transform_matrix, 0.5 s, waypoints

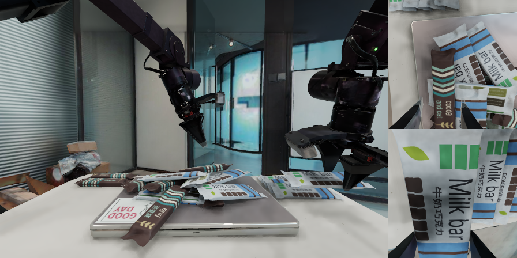R 317 -294 68, 25 -4 -97, 97 -4 25, 49. L 407 -26 127, -9 -43 -90, -100 8 6, 40. Camera -34 -11 181, 100 1 -5, 1 -100 0
right matrix: 0.052 0.968 0.246 0.317 0.998 -0.044 -0.037 -0.294 -0.025 0.248 -0.968 0.068; gripper: 0.049
left matrix: -0.045 -0.995 -0.086 0.407 -0.898 0.078 -0.433 -0.026 0.438 0.057 -0.897 0.127; gripper: 0.040

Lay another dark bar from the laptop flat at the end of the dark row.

right matrix: 0.017 0.962 0.271 0.322 1.000 -0.013 -0.016 -0.293 -0.012 0.271 -0.962 0.065; gripper: 0.006
left matrix: -0.044 -0.996 -0.080 0.411 -0.898 0.075 -0.433 -0.026 0.437 0.052 -0.898 0.123; gripper: 0.038
